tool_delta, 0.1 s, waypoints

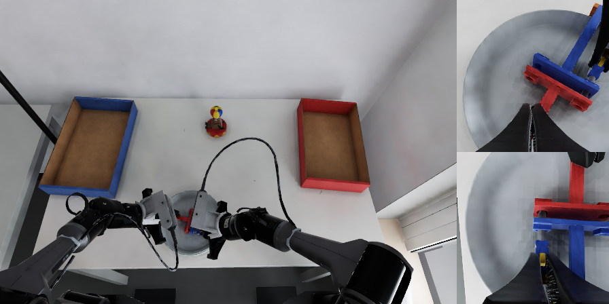R -35 798 189, -49 87 7, 17 1 99, 9. L -124 778 231, 61 76 25, 36 2 -93, 5. Camera 850, 3 87 48, 100 -3 0

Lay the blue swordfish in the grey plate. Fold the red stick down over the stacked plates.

R499500500500499500491 L493503502499496500501
